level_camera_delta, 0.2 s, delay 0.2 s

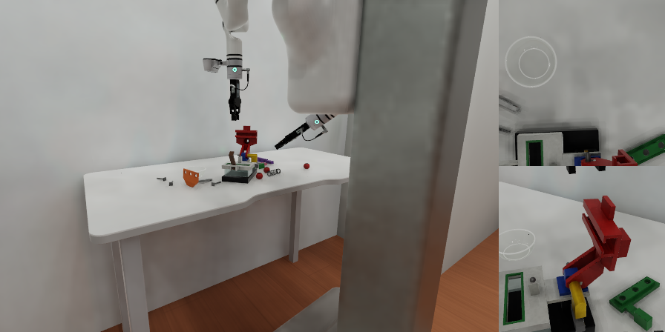R 117 160 975, -70 61 36, 44 -2 90, 24. L -54 56 1009, 0 100 3, 26 -3 97, 28. Camera 273, 0 24 97, 100 0 0

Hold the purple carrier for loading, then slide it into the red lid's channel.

R528517532502520505501 L500500500500500500499
